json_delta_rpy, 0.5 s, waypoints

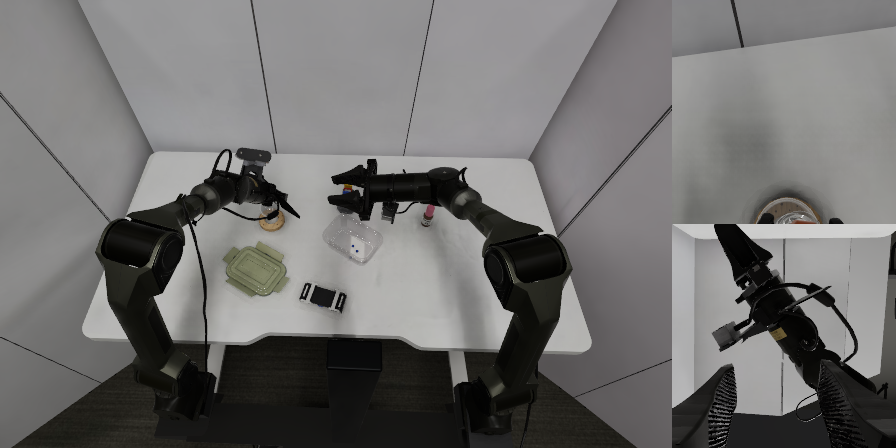R 364 12 255, 12 96 -26, -99 11 -5, 43. L 455 189 123, 58 -15 -80, -23 -97 1, 25. Camera -162 -14 910, 56 3 -83, 5 -100 0

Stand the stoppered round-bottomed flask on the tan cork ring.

{"right": {"position": {"x": 0.1, "y": 0.0, "z": 0.0}, "grip": 0.44}, "left": {"position": {"x": -3.6, "y": 1.3, "z": -7.2}, "rotation": {"roll": 0.6, "pitch": 0.8, "yaw": -0.2}, "grip": 0.13}}
